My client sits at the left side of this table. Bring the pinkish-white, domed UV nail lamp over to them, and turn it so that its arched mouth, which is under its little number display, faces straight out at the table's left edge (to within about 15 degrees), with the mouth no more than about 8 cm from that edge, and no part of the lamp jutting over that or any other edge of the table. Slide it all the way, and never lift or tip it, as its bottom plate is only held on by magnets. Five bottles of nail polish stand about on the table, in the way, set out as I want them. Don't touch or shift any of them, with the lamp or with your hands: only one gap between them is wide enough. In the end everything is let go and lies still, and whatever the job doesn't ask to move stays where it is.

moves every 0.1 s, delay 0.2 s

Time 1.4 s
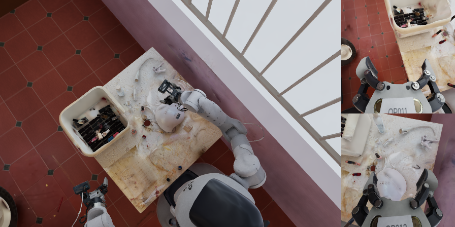C576 R491816359439568540556501583110e587816303 L402806238466562570589498545126e457809137

R495496499492500484500e498429535
R500495504494501483494
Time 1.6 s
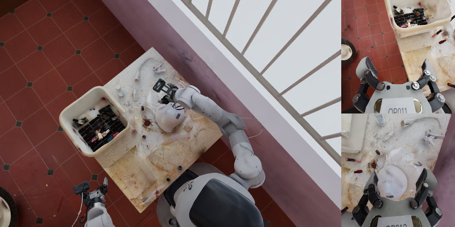C576 R488817358448578534556501583107e582808309 L402806238466562570589498545126e457809137

R501495504494500482500
R500494501493500483495e476433508
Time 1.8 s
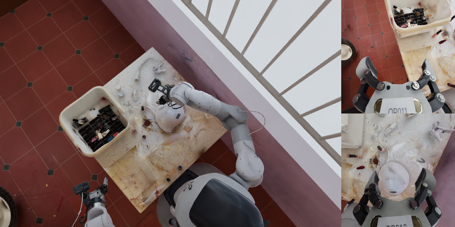C576 R486817356459587526555501584103e581791317 L402806238466562570589498545126e457809137

R501493503494500483500
R504492504494500483494
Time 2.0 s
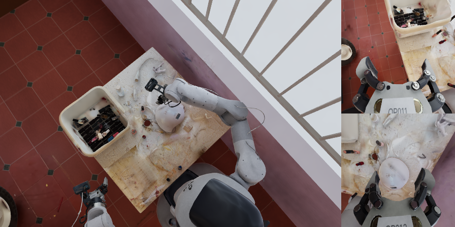C576 R486817354470593518554501584099e577778319 L402806238466562570589498545126e457809137

R505493502494500483500
R507491504495500482494
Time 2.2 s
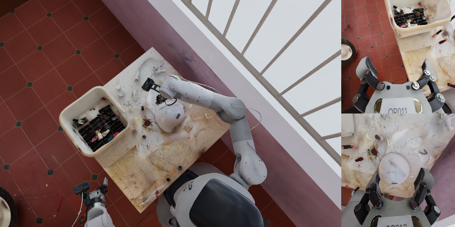C576 R486816353481597511553501585096e570766319 L402806238466562570589498545126e457809137

R509491504495500482500e435452455
R503504509501500491500e461471469
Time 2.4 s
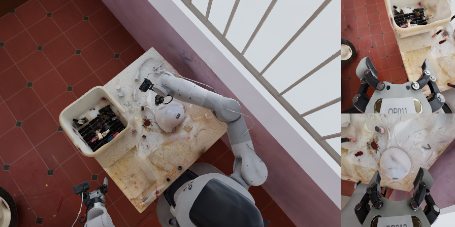C576 R486816351489599505551501586093e564758317 L402806238466562570589498545126e457809137

R497512513506499499500e484485485
R497517512507498502500
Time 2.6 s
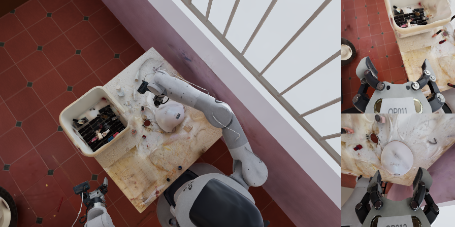C576 R486817348499600497550503587090e554750310 L402806238466562570589498545126e457809137

R498513501502498502500
R497512498501498502500
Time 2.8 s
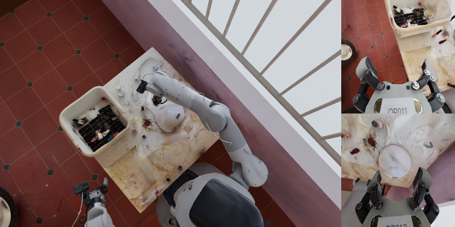C576 R484820351499600502549499587090e549746307 L402806238466562570589498545126e457809137

R496513498501498503500
R496512498500498503500
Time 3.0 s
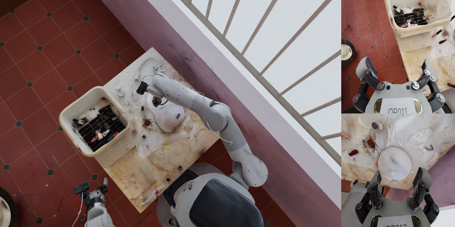C576 R484822351498600503548499588090e550746307 L402806238466562570589498545126e457809137

R497510499
R497510499500499501500
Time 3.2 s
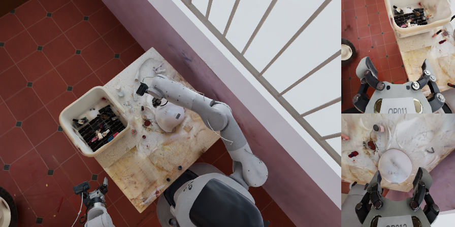C576 R482825350495600504546499589090e551747308 L402806238466562570589498545126e457809137

R498510498501499501500
R498509497500499501500
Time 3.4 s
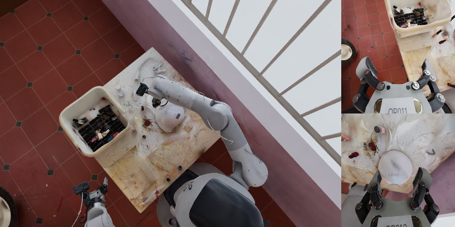C576 R482826350493600504546500589090e551747308 L402806238466562570589498545126e457809137

R498508498500499501500
R498509500500499502500
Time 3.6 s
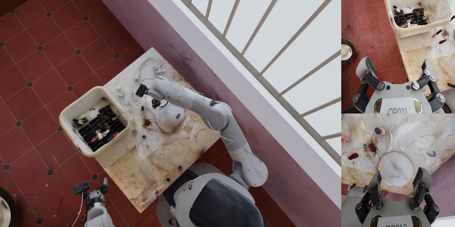C576 R481828350492600504545499589090e551747308 L402806238466562570589498545126e457809137

R500508499
R501505499e498498498
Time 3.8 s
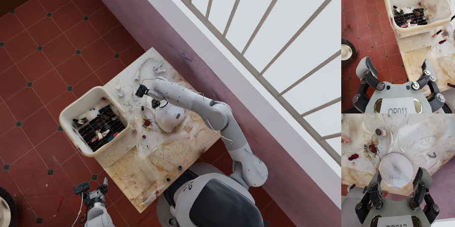C576 R480829350491599505544500590090e551748308 L402806238466562570589498545126e457809137

R500503499e497497497
R501500502
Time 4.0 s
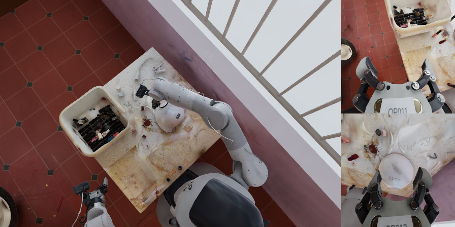C576 R480830350490599505544500590090e552748309 L402806238466562570589498545126e457809137

R500497502
R499497501
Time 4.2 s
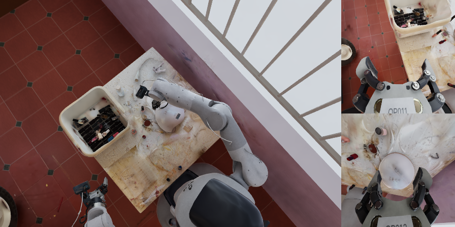C576 R480832349491599504544501590090e551748308 L402806238466562570589498545126e457809137

hold
hold
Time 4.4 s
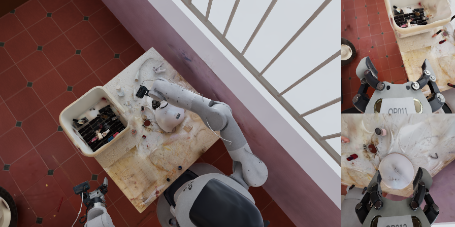C576 R480831349491599504544500590090e551747308 L402806238466562570589498545126e457809137

hold
hold
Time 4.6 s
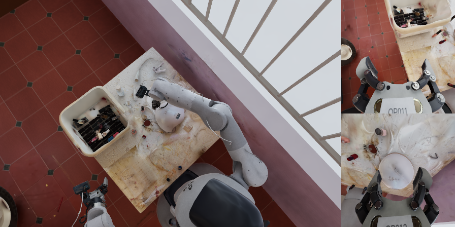C576 R480831349490599504544500590090e551747308 L402806238466562570589498545126e457809137

hold
R497515501
R495530503
R497538501
R500538500
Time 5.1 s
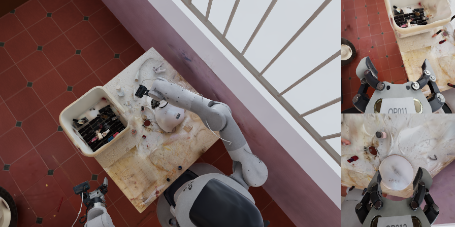C576 R479831350489599505544500590090e550748308 L402806238466562570589498545126e457809137

R501538499
R503534498
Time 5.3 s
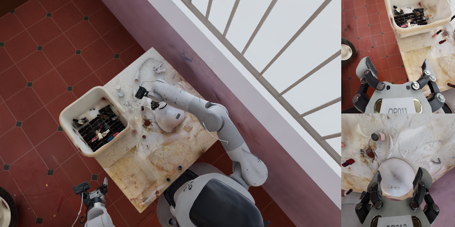C576 R478838351490599505544500590090e548753308 L402806238466562570589498545126e457809137

R504529497
R507517496
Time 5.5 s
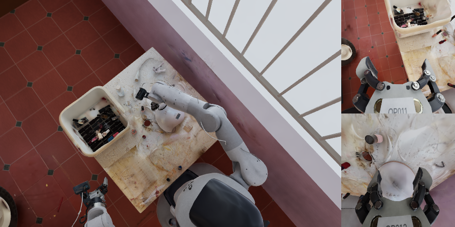C576 R478846351489599505544500590090e547757308 L402806238466562570589498545126e457809137

R510510494
R514503498500506499500
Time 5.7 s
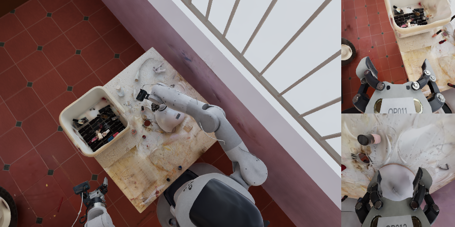C576 R478851350490599505544500590090e546759308 L402806238466562570589498545126e457809137

R516500501500513500500e519494511
R520500500500516500500e523494512
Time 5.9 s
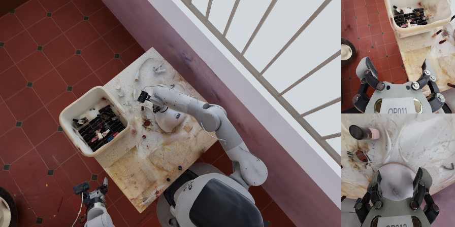C576 R480852349490599505545500589090e548759309 L402806238466562570589498545126e457809137

R521501496499516500500
R521501492498516499500
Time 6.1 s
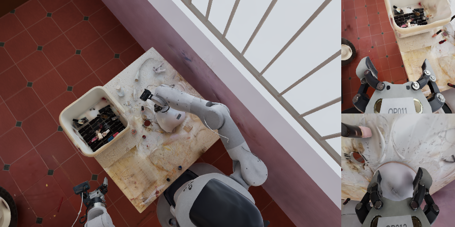C576 R484852350491599507555499584090e552757311 L402806238466562570589498545126e457809137

R521502491499517499500
R521502489499517500500
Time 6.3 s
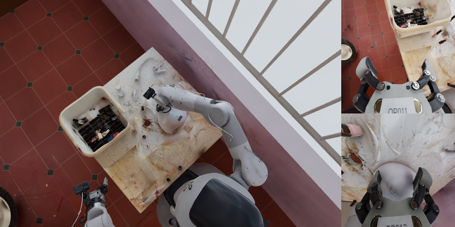C576 R488852350492599508565499576090e556755313 L402806238466562570589498545126e457809137

R521502487498516500500
R520502486498516500500
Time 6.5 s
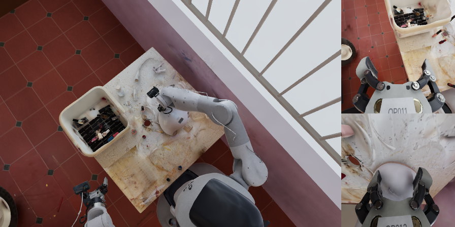C576 R492852349493599509575499566090e560753314 L402806238466562570589498545126e457809137

R520502485499517499500
R519502482498517499500
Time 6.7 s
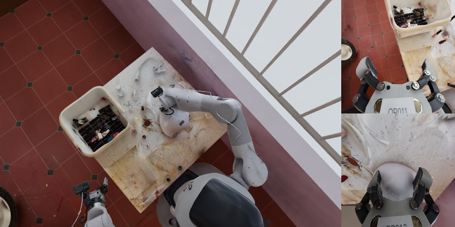C576 R495852348493599510581500559090e564752315 L402806238466562570589498545126e457809137

R518503480498516500500e523505507
R516502479498516500500
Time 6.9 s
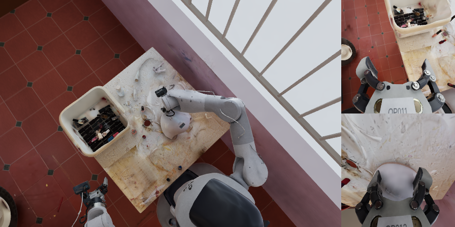C576 R500852345495599511589499545090e569752317 L402806238466562570589498545126e457809137

R513502477498515500500
R510504478498512500500
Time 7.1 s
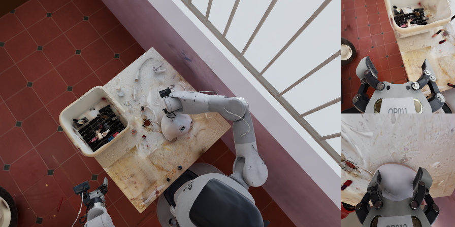C576 R502852343496599511593500536090e572752318 L402806238466562570589498545126e457809137

R510505479498511500500
R510504482499510499500e495483495
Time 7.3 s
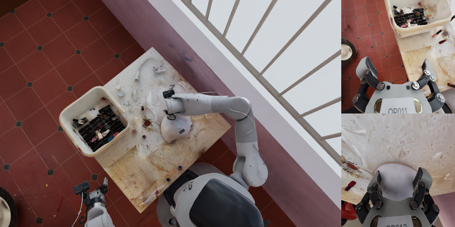C576 R505851339497599512598501522090e577753319 L402806238466562570589498545126e457809137

R508502484500508498500e495486495
R507502485500508498500
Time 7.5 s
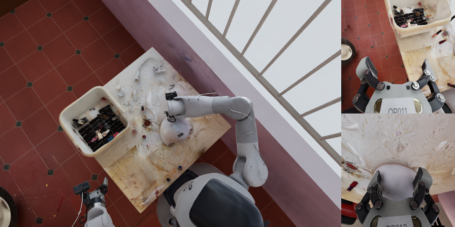C576 R507852335497599511599501513090e577750318 L402806238466562570589498545126e457809137

R506502484499508499500
R504502482499508500500
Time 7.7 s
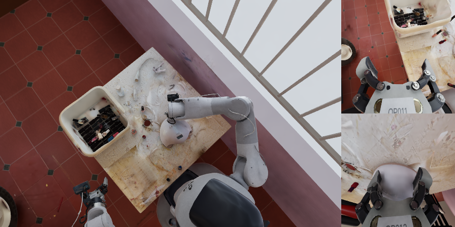C576 R508852333499599512600500506090e576748317 L402806238466562570589498545126e457809137

R503502481499509500500e491484493
R502501481498508500500e486479490
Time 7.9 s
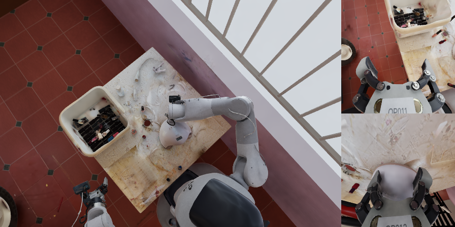C576 R509852331500599512600500501090e576747317 L402806238466562570589498545126e457809137

R504500485500508499500
R503505495495505500518
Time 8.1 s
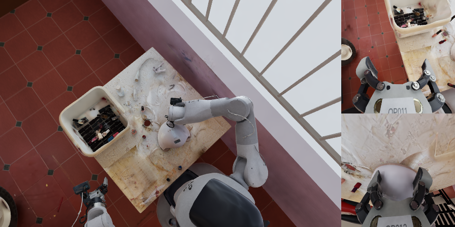C576 R509852326500599510600501492090e574744316 L402806238466562570589498545126e457809137

R501508502489500501518e498504501
R502509507490501501511e494502499
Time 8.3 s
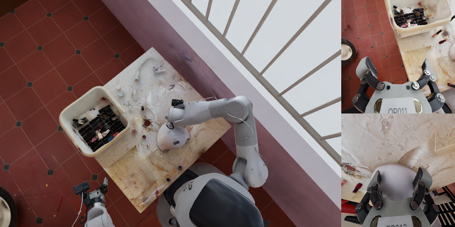C576 R509852324501600509599501487093e572742315 L402806238466562570589498545126e457809137

R503509505494501500500
R501509500495500500500
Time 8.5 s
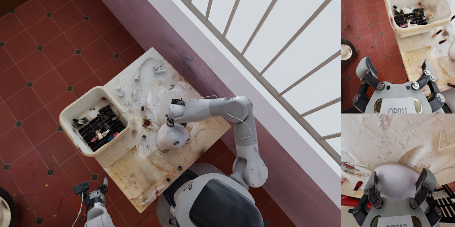C576 R509853324499600502599501487106e573742315 L402806238466562570589498545126e457809137

R501511497495500500500e489500497
R502511496495500500500e486497495
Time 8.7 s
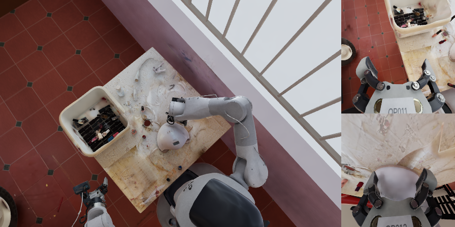C576 R509854325499600498599501487107e572742315 L402806238466562570589498545126e457809137

R503508499496500499500
R502505500
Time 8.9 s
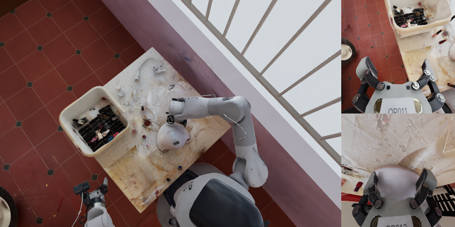C576 R509856324498600494599501487107e570743315 L402806238466562570589498545126e457809137

R502504499
R502504498e493498497
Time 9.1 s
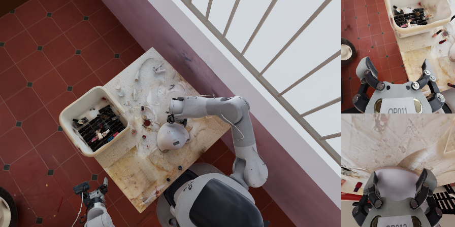C576 R509857324498600491599501487108e568742314 L402806238466562570589498545126e457809137

R502504498e493497497
R502501500
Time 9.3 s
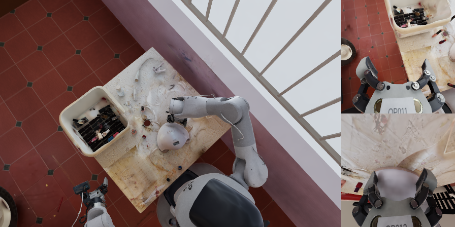C576 R509858324498600491599501487108e567742314 L402806238466562570589498545126e457809137

hold
hold
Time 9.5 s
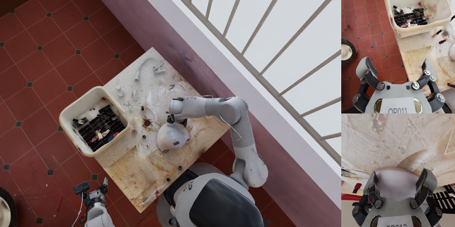C576 R509858324499600490599500487108e566742313 L402806238466562570589498545126e457809137

hold
hold
